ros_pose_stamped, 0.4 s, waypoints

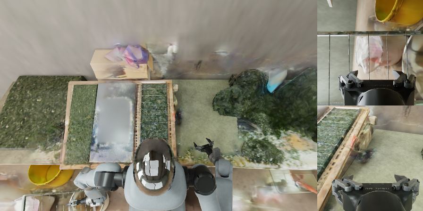R 312 -329 170, 80 25 -55, 30 -95 1, 102. L -106 716 -220, -16 91 -39, 13 -37 -92, 88. Camera -111 -11 1305, 54 0 -84, 0 -100 0
right_pose: {position: {x: 0.3118, y: -0.3294, z: 0.1702}, orientation: {x: -0.870, y: -0.137, z: -0.470, w: 0.068}}
right_gripper: {position: 0.1018}
left_pose: {position: {x: -0.1061, y: 0.7159, z: -0.2199}, orientation: {x: -0.826, y: -0.098, z: 0.031, w: 0.554}}
left_gripper: {position: 0.0877}

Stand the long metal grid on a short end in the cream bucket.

left_pose: {position: {x: -0.1027, y: 0.6711, z: -0.1687}, orientation: {x: -0.831, y: -0.098, z: 0.037, w: 0.547}}
left_gripper: {position: 0.0882}
